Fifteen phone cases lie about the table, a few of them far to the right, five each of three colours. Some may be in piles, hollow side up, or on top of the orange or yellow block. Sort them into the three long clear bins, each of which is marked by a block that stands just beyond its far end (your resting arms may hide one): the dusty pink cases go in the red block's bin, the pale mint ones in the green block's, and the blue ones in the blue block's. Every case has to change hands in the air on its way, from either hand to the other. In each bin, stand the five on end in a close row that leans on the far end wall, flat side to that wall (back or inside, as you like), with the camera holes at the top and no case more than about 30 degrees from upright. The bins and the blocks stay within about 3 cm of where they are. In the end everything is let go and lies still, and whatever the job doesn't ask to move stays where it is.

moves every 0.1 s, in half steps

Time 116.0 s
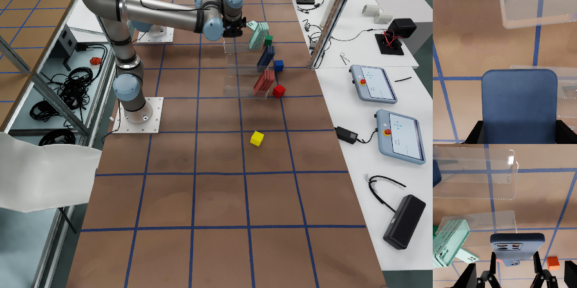C560 R521678526499582557400500498089 L520697546500594466600501502073

hold
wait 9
R500508506
R500518512
R498542528
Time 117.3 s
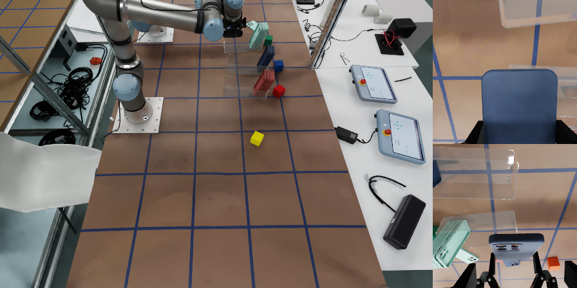C560 R521679526499582558400500498089 L521697546500594466600500502073

R498564542
R498572548
R498574550
R498562542
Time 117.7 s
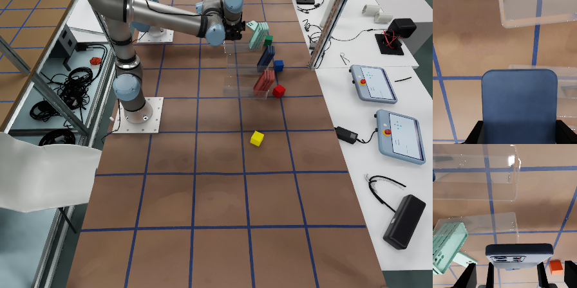C560 R521686531499582557400500498089 L521697546500594466600500502073

R498550534
R498532522500500500462
R498520514500500500462
R498510508500500500462
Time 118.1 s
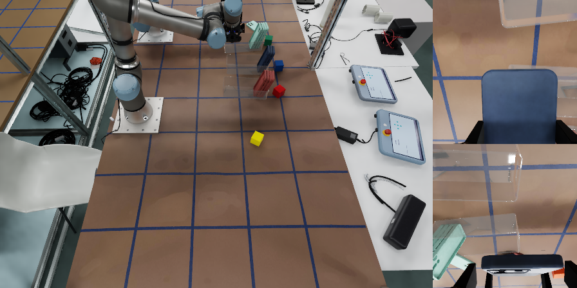C560 R521691534499582558400500498089 L521697546500594466600500502073

R498506504
R498504502500500500476 L498500500500500500515
R500504502500500500477 L498500498500500500515
R502504490500500500477 L498486502500500500515
